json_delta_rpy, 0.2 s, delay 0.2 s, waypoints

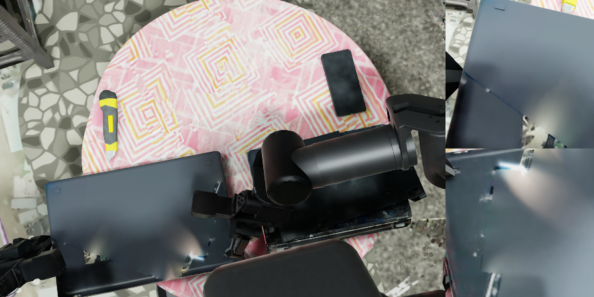R 168 20 26, -15 31 -94, 93 -27 -24, 96. L 223 430 31, 37 -26 -89, -93 -13 -35, 0. Camera 148 45 1139, 18 -4 -98, -19 -98 0

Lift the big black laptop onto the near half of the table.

{"right": {"position": {"x": 0.1, "y": 24.7, "z": 14.6}, "rotation": {"roll": 3.5, "pitch": 0.0, "yaw": -0.1}, "grip": 0.88}, "left": {"position": {"x": 2.6, "y": -28.9, "z": 7.0}, "rotation": {"roll": -3.9, "pitch": -0.4, "yaw": -1.5}}}
